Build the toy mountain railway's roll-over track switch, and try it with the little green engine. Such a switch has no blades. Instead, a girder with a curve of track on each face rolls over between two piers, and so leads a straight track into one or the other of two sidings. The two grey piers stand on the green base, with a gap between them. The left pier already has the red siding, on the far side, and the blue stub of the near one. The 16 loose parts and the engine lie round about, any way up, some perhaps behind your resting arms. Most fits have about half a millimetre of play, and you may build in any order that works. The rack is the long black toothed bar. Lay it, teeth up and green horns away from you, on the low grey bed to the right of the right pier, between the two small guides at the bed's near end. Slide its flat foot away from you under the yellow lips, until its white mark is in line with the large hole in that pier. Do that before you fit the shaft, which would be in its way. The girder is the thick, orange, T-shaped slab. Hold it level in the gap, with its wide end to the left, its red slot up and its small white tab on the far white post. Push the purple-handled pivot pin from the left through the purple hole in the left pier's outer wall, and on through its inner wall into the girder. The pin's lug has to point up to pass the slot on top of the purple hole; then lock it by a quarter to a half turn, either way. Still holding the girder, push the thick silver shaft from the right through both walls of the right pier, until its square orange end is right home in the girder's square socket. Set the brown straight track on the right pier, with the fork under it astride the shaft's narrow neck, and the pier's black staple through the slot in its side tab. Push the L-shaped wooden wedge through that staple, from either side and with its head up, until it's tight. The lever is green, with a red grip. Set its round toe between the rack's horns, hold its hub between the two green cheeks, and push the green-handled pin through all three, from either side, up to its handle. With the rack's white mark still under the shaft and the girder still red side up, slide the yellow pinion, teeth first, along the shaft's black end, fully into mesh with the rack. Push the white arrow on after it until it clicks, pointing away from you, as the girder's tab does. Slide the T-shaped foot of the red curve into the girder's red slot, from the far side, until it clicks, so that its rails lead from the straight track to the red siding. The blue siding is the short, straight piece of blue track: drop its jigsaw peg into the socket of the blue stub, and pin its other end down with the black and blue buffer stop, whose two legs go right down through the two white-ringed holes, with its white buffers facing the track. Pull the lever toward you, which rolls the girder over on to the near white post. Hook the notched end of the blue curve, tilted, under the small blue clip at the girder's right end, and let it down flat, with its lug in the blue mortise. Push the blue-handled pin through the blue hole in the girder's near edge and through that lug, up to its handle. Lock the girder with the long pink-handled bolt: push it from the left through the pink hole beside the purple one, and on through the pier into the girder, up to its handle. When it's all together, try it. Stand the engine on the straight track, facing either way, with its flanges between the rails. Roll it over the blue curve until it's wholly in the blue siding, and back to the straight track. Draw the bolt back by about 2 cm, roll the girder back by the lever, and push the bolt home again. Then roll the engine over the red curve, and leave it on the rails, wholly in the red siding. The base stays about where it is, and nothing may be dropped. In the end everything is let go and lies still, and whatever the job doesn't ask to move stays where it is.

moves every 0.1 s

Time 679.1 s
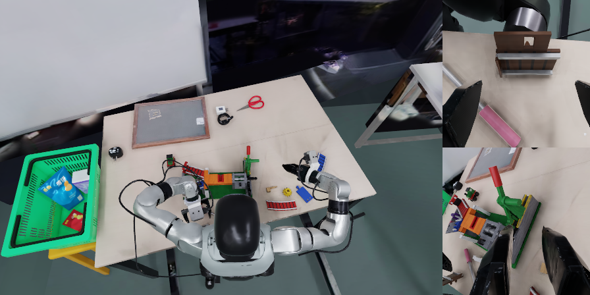C559 R557732364432544559572558539027e587719298 L471763318517584448405501469079e434703316

L501514492
L500513493
L501511494
L501510495
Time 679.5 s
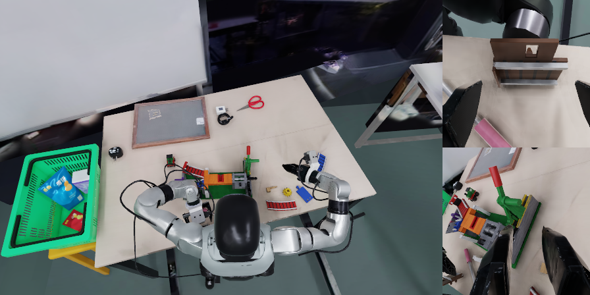C559 R557732364432544559572558539027e587719298 L472767316518584448405501468079e434705316

L500509495
L500508496
L500508495
L500507496
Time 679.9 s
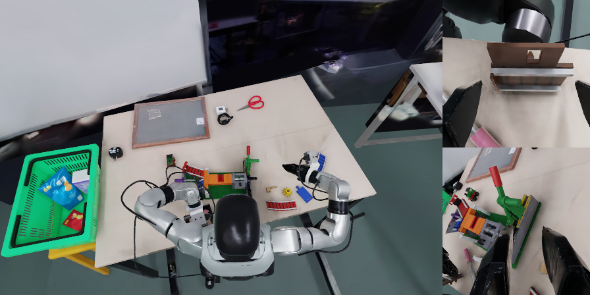C559 R557732364432544559572558539027e587719298 L472769314518584448405501468079e434706317

L499506496
L499504498
L499503498
L499502499
